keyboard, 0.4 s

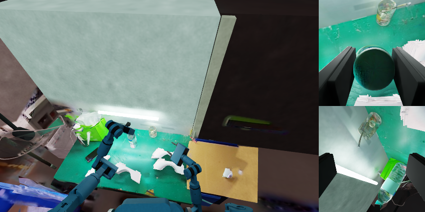R 80 1095 583, -51 46 73, -47 56 -68, 72. L -242 979 671, 22 87 44, 91 -1 -42, 32. Camera 1334, -1 72 69, 100 1 0

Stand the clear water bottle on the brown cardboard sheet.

R> a74 r7 w6 k15 e5 j19 L> d108 r3 s22 e11 x12
